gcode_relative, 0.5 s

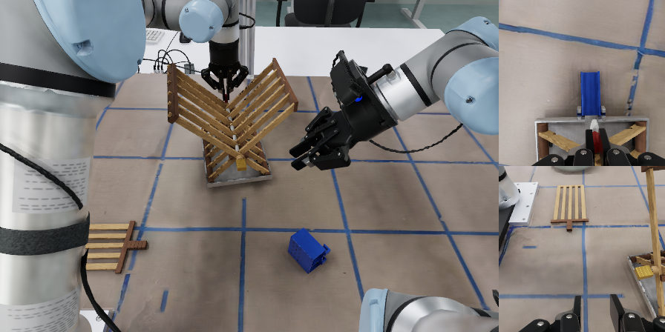R 322 -104 232, 0 71 -70, 100 0 0, 30. L 682 54 131, 6 1 -100, 19 -98 0, 9. Camera -88 -10 630, 70 -1 -72, 0 -100 1

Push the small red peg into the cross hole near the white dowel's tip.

T1 G91 G1 X-22.8 Y-3.4 Z-29.8 A-15.5 B-3.9 C7.9 S69.9
T2 G91 G1 X0.2 Y-0.1 Z1.0 A0.0 B0.4 C0.0 S23.6
